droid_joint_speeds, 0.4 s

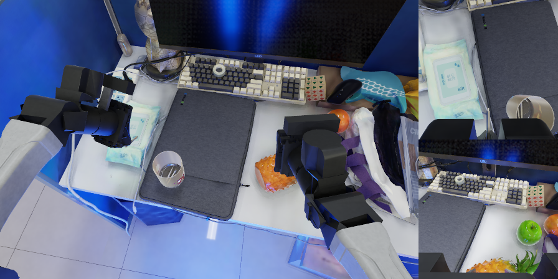R joints 22 99 79 -12 6 4, 466 -132 185, 83 21 -52, 25 -97 0, 39. L joints -3 106 101 -55 10 7, 425 260 175, 48 -20 -85, -24 -97 9, 3. Camera 159 -20 763, 47 12 -88, 20 -98 -2

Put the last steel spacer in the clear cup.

[0.00, 0.00, 0.00, 0.00, 0.00, 0.00, 0.47, -0.50, 0.36, 0.51, -0.52, -0.25, -0.40, 1.00]
